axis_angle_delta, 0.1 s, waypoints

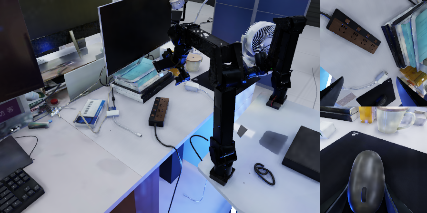R 274 -345 18, 83 32 -46, 36 -93 0, 59. L 360 119 203, 36 -14 -92, 83 -40 39, 87. Camera -193 900 742, 50 -63 -59, -78 -63 1

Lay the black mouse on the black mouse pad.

right position: -0.2 0.0 -0.3; rotation: 0.35 0.87 -0.36 1.1; gripper: 1.8
left position: 0.0 0.0 -0.1; rotation: 0.80 -0.33 0.51 0.6; gripper: 8.8
